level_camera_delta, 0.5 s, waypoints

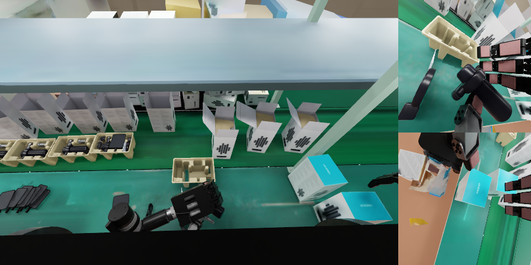R 685 615 139, -86 46 24, 45 44 78, 100, tips -35 87 164, 25 194 214, 20 220 190, 21 239 159. L 44 792 216, 75 60 -29, -42 8 -91, 34, tips -24 -97 158, -20 -155 168, -35 -159 131, -39 -165 95. Base. Camera 938, 1 79 61, 100 -1 0

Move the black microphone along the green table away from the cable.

R500500500500500500499t500500500i500500500m500500500r500500500 L520514500500505502499t500500500i500500500m501500500r500500500 B500500500
